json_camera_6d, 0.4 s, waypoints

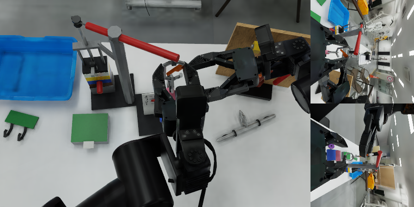R 85 -53 751, -93 21 29, -9 -92 39, 67. L 40 -76 678, -10 -76 65, 99 -10 4, 47. Camera 1012, 0 -33 -94
{"right": {"position": [0.085, -0.053, 0.751], "rotation": [-0.350, -0.340, -0.873, -0.087, -0.916, 0.392], "gripper": 0.067}, "left": {"position": [0.040, -0.076, 0.678], "rotation": [-0.032, -0.646, -0.763, 0.994, -0.097, 0.041], "gripper": 0.047}}

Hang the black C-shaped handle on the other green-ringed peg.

{"right": {"position": [0.047, -0.052, 0.766], "rotation": [-0.350, -0.342, -0.872, -0.104, -0.911, 0.399], "gripper": 0.059}, "left": {"position": [0.040, -0.076, 0.678], "rotation": [-0.034, -0.647, -0.762, 0.994, -0.098, 0.039], "gripper": 0.029}}
